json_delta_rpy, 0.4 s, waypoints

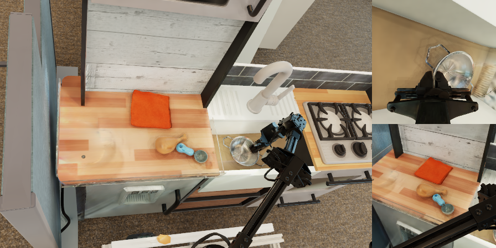R 341 -256 65, -14 41 -90, -27 86 43, 6. Camera -14 250 876, 44 -30 -84, -10 -95 29

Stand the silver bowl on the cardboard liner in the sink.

{"arm": {"position": {"x": -0.4, "y": -2.7, "z": 5.6}, "rotation": {"roll": 0.2, "pitch": 0.1, "yaw": 0.0}, "grip": 1.00}}
